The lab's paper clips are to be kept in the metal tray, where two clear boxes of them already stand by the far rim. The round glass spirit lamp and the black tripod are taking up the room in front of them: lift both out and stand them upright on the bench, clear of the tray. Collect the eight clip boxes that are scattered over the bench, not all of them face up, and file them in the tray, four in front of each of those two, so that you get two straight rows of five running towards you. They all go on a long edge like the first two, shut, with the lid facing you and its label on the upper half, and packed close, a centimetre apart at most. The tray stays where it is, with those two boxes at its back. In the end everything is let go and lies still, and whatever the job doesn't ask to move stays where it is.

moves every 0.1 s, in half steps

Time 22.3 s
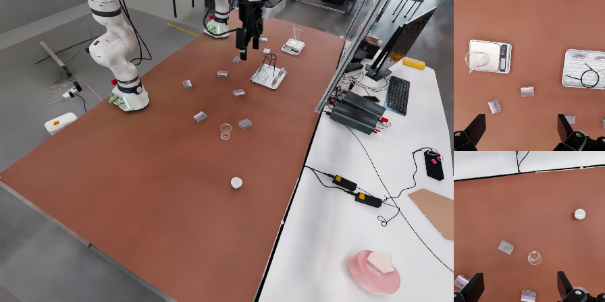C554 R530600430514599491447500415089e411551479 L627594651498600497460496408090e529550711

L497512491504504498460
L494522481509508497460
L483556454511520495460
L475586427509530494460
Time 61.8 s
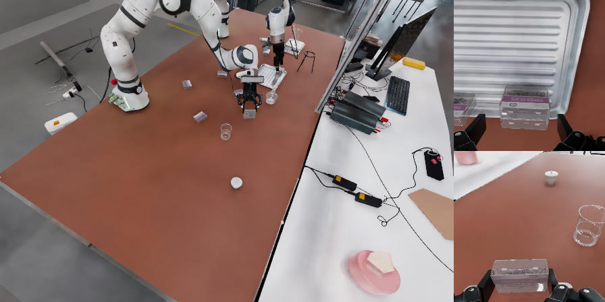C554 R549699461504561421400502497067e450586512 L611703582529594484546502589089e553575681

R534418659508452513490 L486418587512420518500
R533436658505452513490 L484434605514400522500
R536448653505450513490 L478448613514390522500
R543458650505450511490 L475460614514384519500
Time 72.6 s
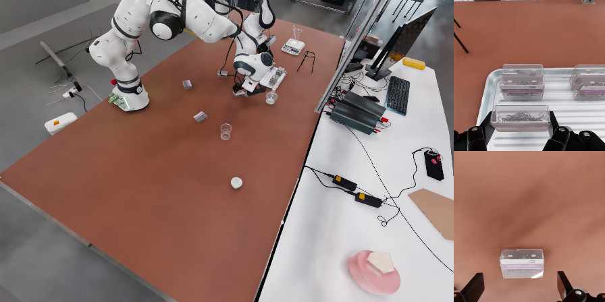C554 R540704517480587546408500460089e451584473 L600705589561572466451500413068e530569671

hold
hold
hold
hold
hold
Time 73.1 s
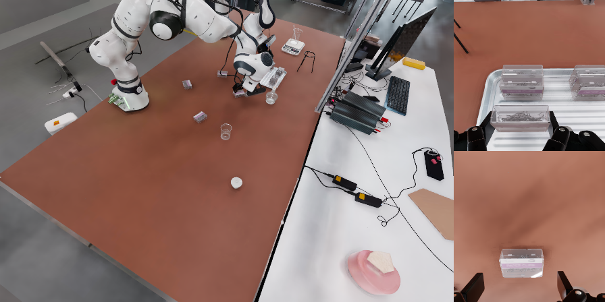C554 R539704517480587546409500460089e451584473 L600704589561572466451500413068e530569671

L498500503
L498500503
L498502503
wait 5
R497510505 L507502497
R495522511 L513506492
R492534519500502500500 L526514486
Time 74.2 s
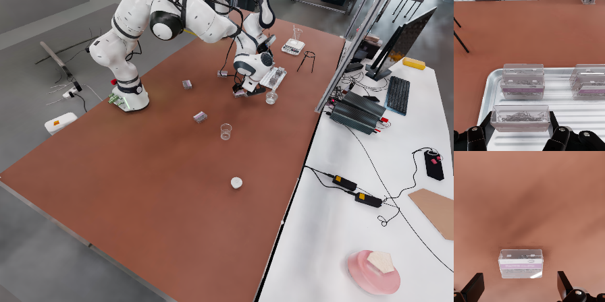C554 R539704517479587546409500459089e451584473 L600705589560572466451500413068e530569671

R491544523 L539522478
R494542520 L545528473
R497534515 L548536469502502501490
R500522507499506497500 L538538470
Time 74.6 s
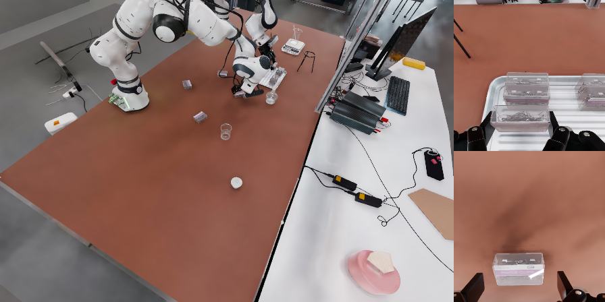C554 R538709520478586546409498459089e452586474 L604705588561571466452500412068e532571671

R502512504498506496500 L529536471
R503506499498504496500 L520530475
R502504501 L510526478
R502504501 L508522481
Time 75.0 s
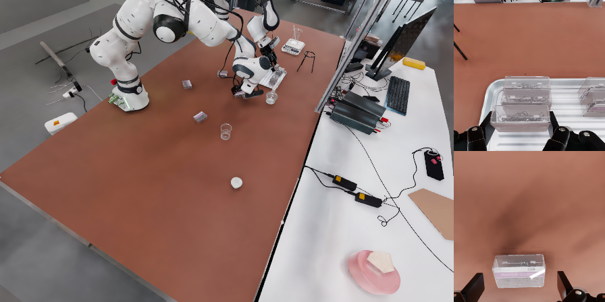C554 R538710521478586546409498460089e453587474 L607707587561572466452500412068e534573669

R502504501 L507520483
R498510503 L507520486
R494512505 L508518488
R493516507 L506516492501502503522
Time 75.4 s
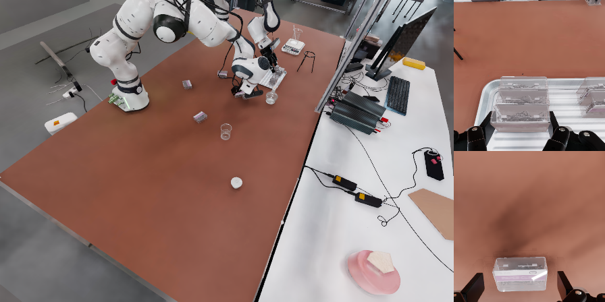C554 R538711521480587545408499460089e453587474 L608708586561572466451500413068e534575668

R493516510 L503510495501502503522
R496514509 L498494503500500500522
R497514508 L493480510500500500515
R499510504503502499460 L487462515500500500505
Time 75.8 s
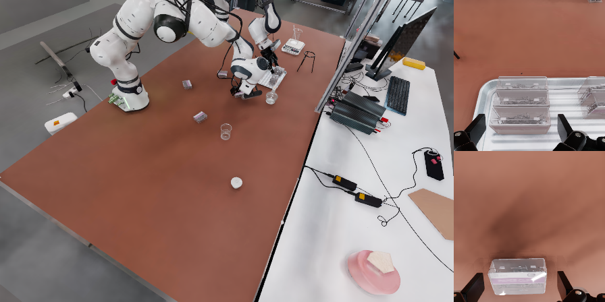C554 R537713522480587545408499460088e453587475 L608709585560573466451500413090e535576667

R501508503503502499460 L484442520
R502494501503502499460 L481416538502494501500
R503480502503502499460 L479396559504490501500
R509458511495498497460 L482386594511476502500
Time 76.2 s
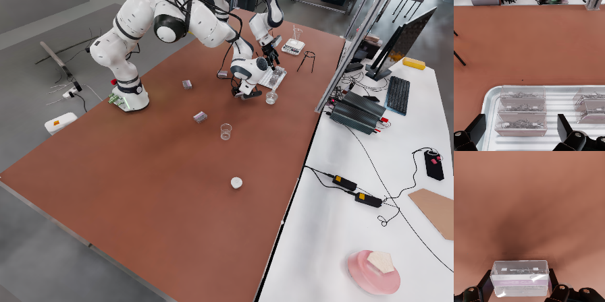C554 R537714522480587545408499461067e453587476 L608701585560574468453500412089e533571672

R515436517487496494460 L480386622515464506500
R536424539467486485460 L477396654522454507500
R551422557451480476490 L472408679528450509500
R566438574438476467490 L463420695533450515500
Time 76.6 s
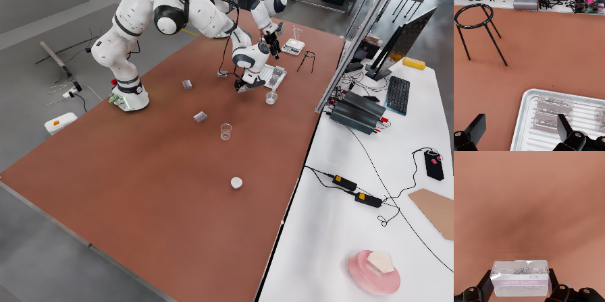C554 R542706527485595529411500455067e451583484 L610687600561578487473505404089e528560684

R573456584435476460490 L455428700535450519500
R577472582436476456490 L454434699535450524500
R580482574437476454490 L455438697533450530500
R584488565439474451490 L456448693528450536500
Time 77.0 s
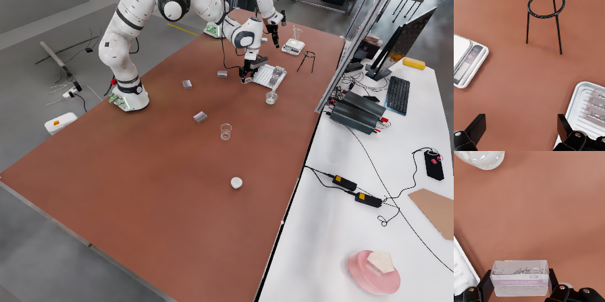C554 R552700541506600494418502443067e449581503 L608678624551585514497518402089e523553697

R590488564441474448490 L456456688526448540500
R595492567442470443490 L456472685520446545500
R597496571443468442490 L456482681514444551500
R600502573443466442490 L458498675506440555500
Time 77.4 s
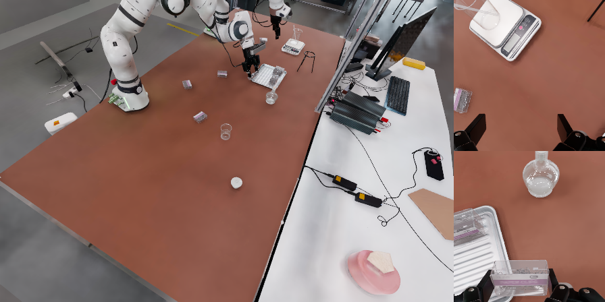C554 R563697552537587468429504430067e446586521 L606674648523592531519527406089e523550705

R603508576444462440490 L460506672499436558500
R603518566448462445490 L460520664488432560500
R603528556453464448490 L459530659478428560500
R592536536466472462490 L458542653468424558500
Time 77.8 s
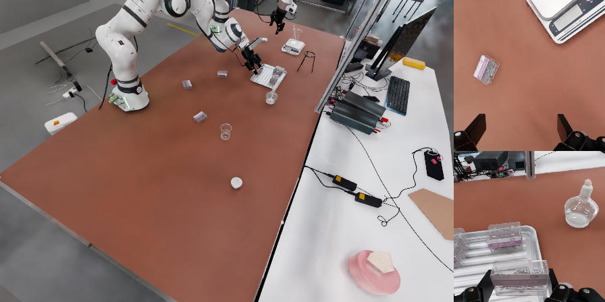C554 R574698562565563458444502417067e443597535 L605677671486596522544526414089e527550710

R582540522475478473490 L458556650460420555500
R565534508484486484490 L453568647450414548500
R550526501491492492490 L449576642442410543500
R537516499496494495490 L449580635435406531500
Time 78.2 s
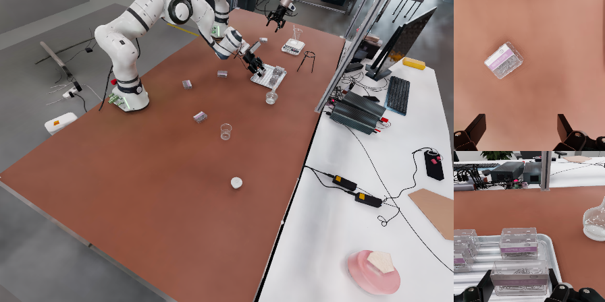C554 R581702564573553458450500413067e445607538 L605687695464592482575516435089e534552715

R526510501 L452582627430402520500
R520510499 L455578608437408508500
R515510496 L458574590444416500500
R513512495 L461560553460440499500
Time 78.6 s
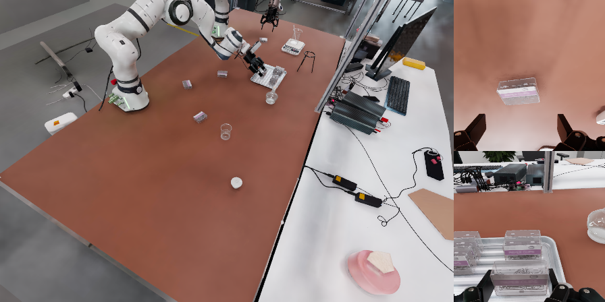C554 R582702564574553458451500413067e445608538 L603698714481580443596503471089e543555720

R512512493 L467546523468458500500
R511510495 L472522491481480504500
R506506499 L476504474487492505500
L478492465488498507500
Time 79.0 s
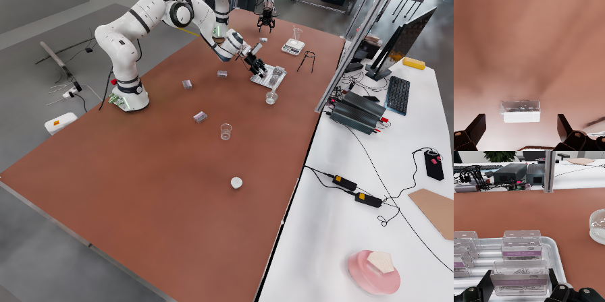C554 R584704563575552458451500413067e446610538 L601706722494575434599498489089e550559722

R498500503 L480484465488500507500
R498498503 L479484466489500505500
R496498502 L479484466489502505500
L482486473492500504500
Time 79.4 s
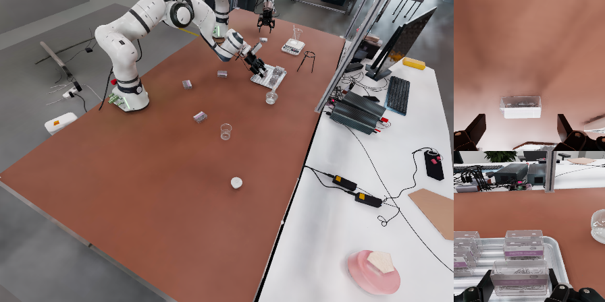C554 R584704564575552459452500413067e446611538 L601705720493573432599499489089e550559722

R497500498 L485490480495500504500
R498500496 L487492487
R498498496 L493494493
R498498496 L498492496
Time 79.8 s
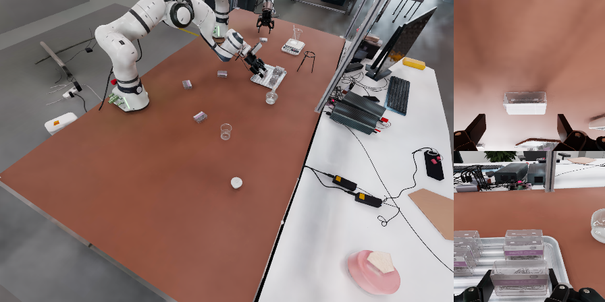C554 R584704564575552459452500413067e446611538 L599705717492572431599500488089e549559722

R497498498 L500492500
R497498498 L502494501
R497498498 L501498503
R497498498 L499500504
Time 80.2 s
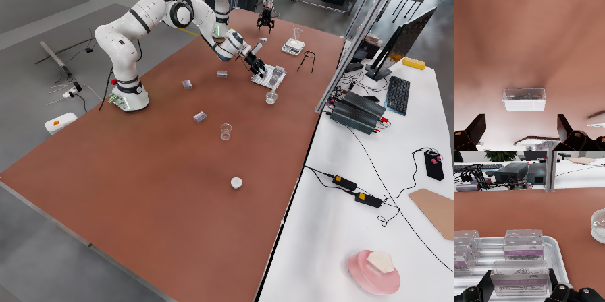C554 R584704564575552459452500412067e446611538 L599704717492571430599500489089e548558722

R497498498 L499502504
R497498498 L498504503
R497498498 L499504502
R497498498 L499504502
R497498498 L499504504
R497498498 L499504504
R497498498 L499504504
R497500498 L499504504
R497500498 L499504504
L501504503
L501504503
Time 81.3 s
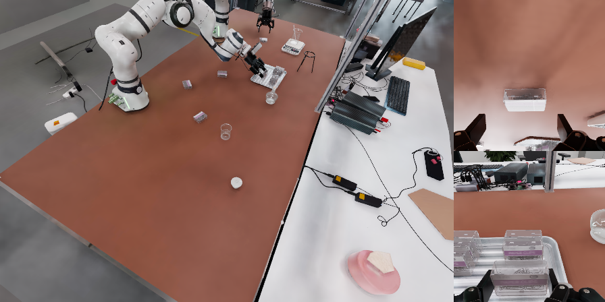C554 R584703563574552459452500413067e446610538 L599704717492571430599500489089e548558722

hold
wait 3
R507504497 L500512490
R515508493 L500520483
R527514485 L499532470500498500500
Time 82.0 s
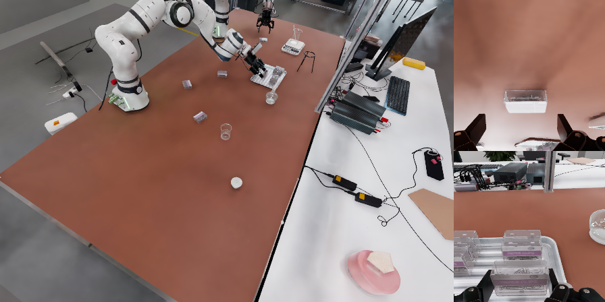C554 R584703563574553458451499413067e447610537 L598705716492572431599501489089e549558721

R541520479 L500542461
R550526481499500497490 L500538464
R553530486 L502532472
R548530497 L503520485
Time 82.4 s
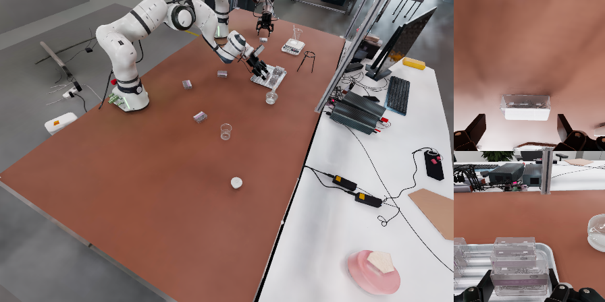C554 R588705558574552457450498413067e449613535 L598709712491572431599503490089e551560719

R541528504 L506512492
R531522511 L508506496499498494500
R524518514 L508504496499498494500
R519514515 L508504496497498493500
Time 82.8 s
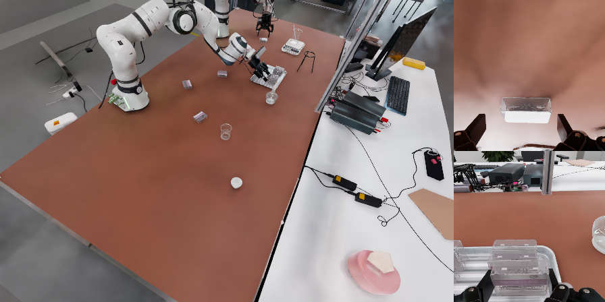C554 R591706557574552457451498413067e450616534 L598710712491572432599503490089e552560719

R514514515 L507504493497498493500
R514514512 L504510491
R514516512 L499514487
R514512512504500498522 L499518484
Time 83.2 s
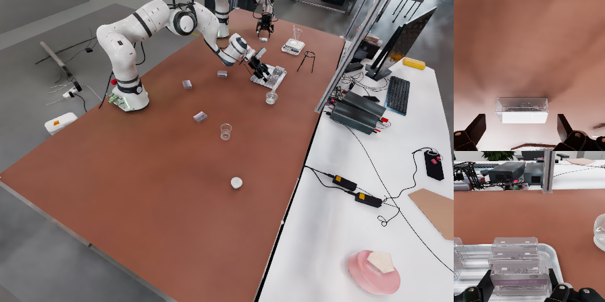C554 R591707557574552457451498413067e450618534 L599711711493572431600500491089e552561719

R514504512502500497522 L497520483
R502492508502498497522 L499520484
R491480503501498498516 L498516489
R487458505501498498507 L500512493500500500460
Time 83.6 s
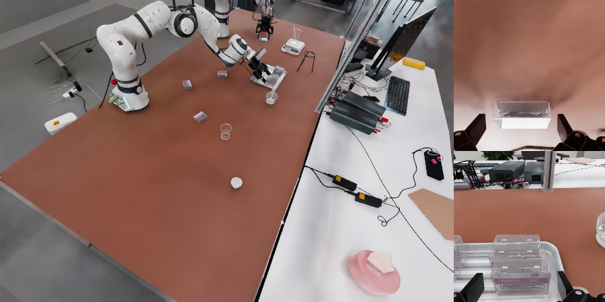C554 R591709558574552457451498413089e451619534 L598713708493572431600500491088e554562717

R484438506 L499506497500500500460
R463424504499500504500 L501492498500500500460
R442418499497500512500 L503478499500500500460
R401432493492500533500 L502456487503508495460
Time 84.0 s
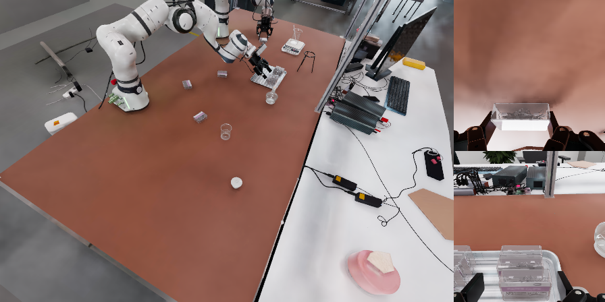C554 R591702559574552458451498413089e450615534 L598714708493572431600501491067e554562717

R363448488488502550500 L499434473506514492460
R325468480488500564500 L494424431515534481460
R301482475488498571500 L489420396522548471490
R288492466491494574500 L483434365526562462490
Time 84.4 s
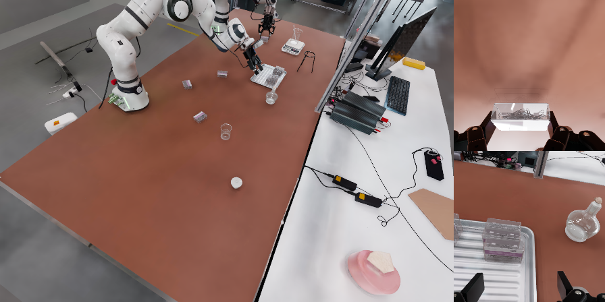C554 R571699558556569453455477414089e445598533 L599707699489579439595492471067e545556716

R284494461492490572500 L479448347528570456490
R285494457496486570500 L476462348528574452490
R284492454499484569500 L474472354529576450490
R284488454501482569500 L477476360527578446490
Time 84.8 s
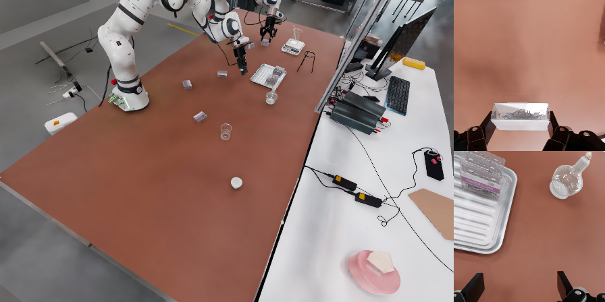C554 R545702555530583454472462412089e441584527 L597703675490590458574478436067e532551712

R284486454505480567500 L479478364526580445490
R287486454506478565500 L482480367524578444490
R288486452510476563500 L485482366524576444490
R291486451511476561500 L485484366522572443490
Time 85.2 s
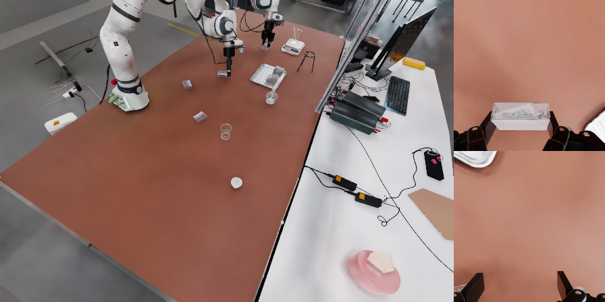C554 R521703552507591459493460409089e437574520 L595701656502596471540473412067e527551706

R292486450515476559500 L486488364521568444490
R295486449517474557500 L489496364520562443490
R295486449520474555500 L492504373518554449490
R349484455513482538500 L494508406512538462490
